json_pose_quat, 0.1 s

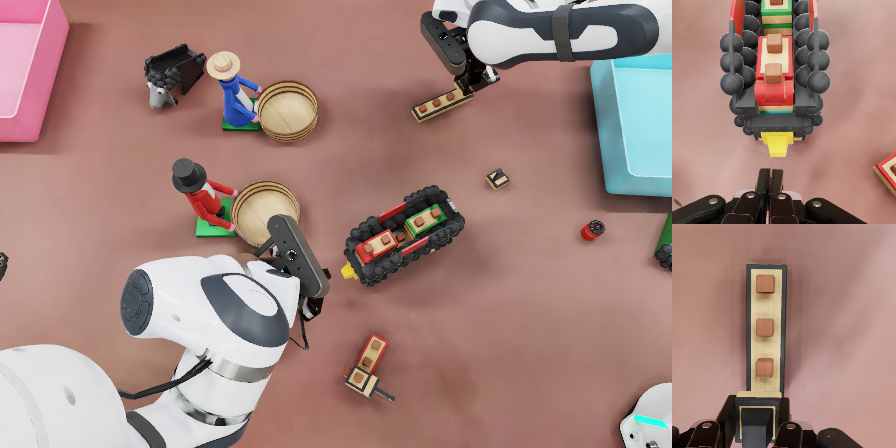R 631 -218 53, -1 0 -100, 88 48 -1, 31. L 213 48 100, 31 -50 -81, -87 -49 -3, 1. Camera -4 -1 896, 36 3 -93, 3 -100 -2
{"right": {"position": [0.631, -0.218, 0.053], "rotation": [0.003, -0.511, -0.860, 0.003], "gripper": 0.031}, "left": {"position": [0.213, 0.048, 0.100], "rotation": [0.143, 0.819, -0.482, 0.277], "gripper": 0.001}}

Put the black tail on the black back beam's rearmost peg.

{"right": {"position": [0.633, -0.218, 0.047], "rotation": [-0.009, -0.514, -0.858, 0.005], "gripper": 0.000}, "left": {"position": [0.214, 0.047, 0.099], "rotation": [0.143, 0.820, -0.481, 0.277], "gripper": 0.000}}
